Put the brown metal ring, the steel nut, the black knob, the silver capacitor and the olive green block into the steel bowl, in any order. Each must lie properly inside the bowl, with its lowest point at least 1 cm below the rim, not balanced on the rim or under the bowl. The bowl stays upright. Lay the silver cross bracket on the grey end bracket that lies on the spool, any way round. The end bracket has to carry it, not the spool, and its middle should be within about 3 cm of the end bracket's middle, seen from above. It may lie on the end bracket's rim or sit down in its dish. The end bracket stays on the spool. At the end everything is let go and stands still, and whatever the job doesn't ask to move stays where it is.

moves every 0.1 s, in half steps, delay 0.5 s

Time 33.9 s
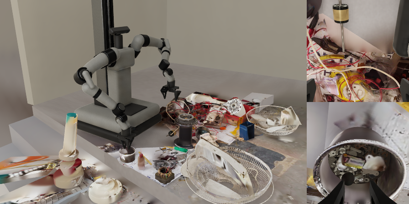C520 R459711631501600500589499454026e400597633 L529665723499600501416499555089e518577798

R629508548500450500500
R629508550500450500500
R630508551502448499500
R628508550502450499500
R625510549500452500500
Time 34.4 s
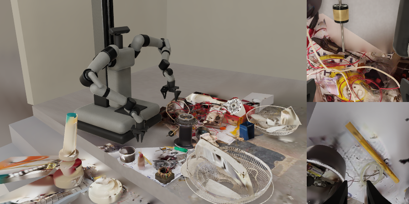C520 R481705638499600500599501487020e410601632 L529665723499600501416499555089e518577798

R595528545500466500500
R566544537502482499500
R533550527503492501500
R512548519
R509532511
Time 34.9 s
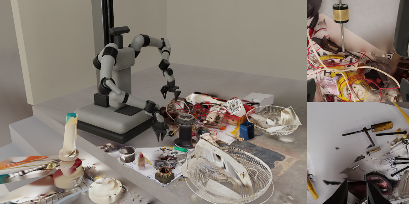C520 R513709648500600500595500532020e433614637 L529665723499600501416499555089e518577798

R509522511
R508512508
R502510506
R501504502
hold
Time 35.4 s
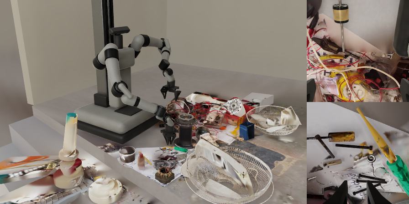C520 R525718653499600500590501543020e449621646 L529665723499600501416499555089e518577798

hold
hold
R503512501
R505524502
R508534508
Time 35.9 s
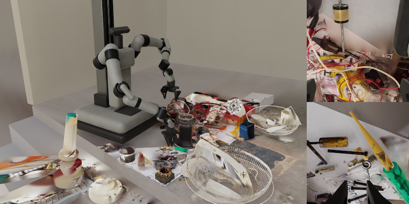C520 R526721654499600500590500543020e451622649 L529665723499600501416499555089e518577798

R510538513
R511530515
R511522515
R508514510
R505508507
R502504504500500500480
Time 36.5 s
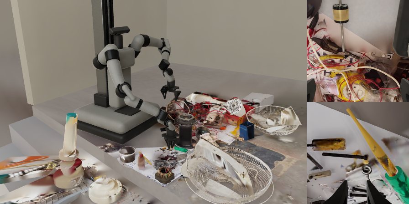C520 R527726654499600500590501543020e454624652 L529665723499600501416499555089e518577798

R501502502500500500480
R500502500500500500490
R498502501500500500490
R498500501500500500490
R492482497
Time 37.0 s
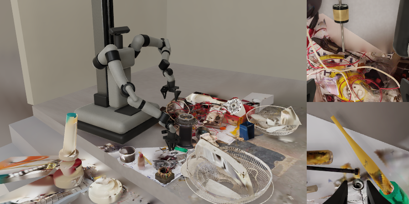C520 R529731656499600500590501543015e459625657 L529665723499600501416499555089e518577798

R486464493
R470446471
R457434455494504502490
R453442457494502502490
R458450461
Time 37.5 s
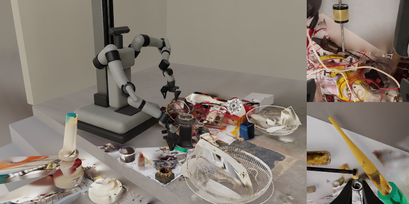C520 R529730657500600501590500544011e458625656 L529665723499600501416499555089e518577798

R473474472
R487492484
R495500493
R497500497
R496500495
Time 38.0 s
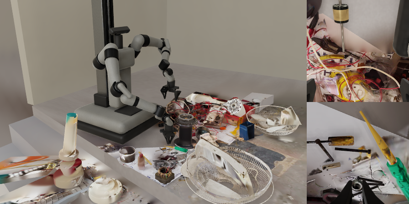C520 R523716654501600501590498545011e447620645 L529665723499600501416499555089e518577798

R494500496
hold
hold
hold
hold
R473496488500516500490
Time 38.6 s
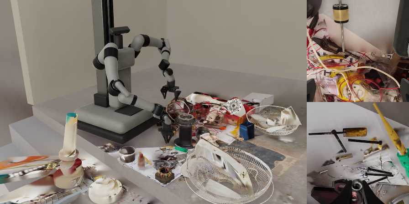C520 R521714651501600500590499544011e444617642 L529665723499600501416499555089e518577798

R445490478500530500490
R409488460499542503490
R387488452499552503490
R377486450499556503490
R376484448500558500490
R378482447500560500490
R376482448498560501490
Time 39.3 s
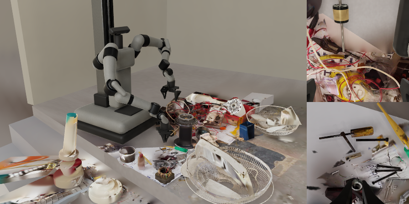C520 R515712649502600500595498531011e437615639 L529665723499600501416499555089e518577798

R377482450498558501490
R378484454498558501490
R392512454498552501490
R407542459498546501490
R446568475498526501490
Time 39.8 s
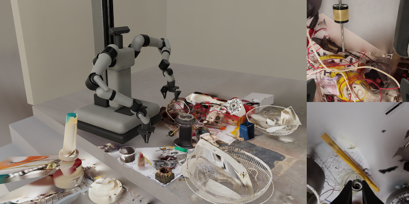C520 R486707638501600500598499479011e413604632 L529665723499600501416499555089e518577798

R478584494500508500490
R505570502
R517552510
R514526503498498496514
R512508497498498496512
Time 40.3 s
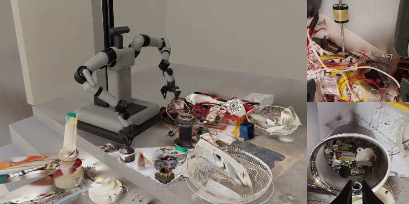C520 R459710628499600500579501438011e400596632 L529665723499600501416499555089e518577798

R510500498498498496510
R510500498
R512500497
R510500498
R508500499
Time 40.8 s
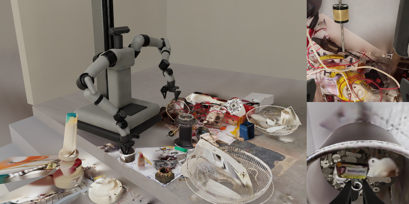C520 R456723628498600500577502436016e402606634 L529665723499600501416499555089e518577798

R504500498
hold
hold
hold
R501474502
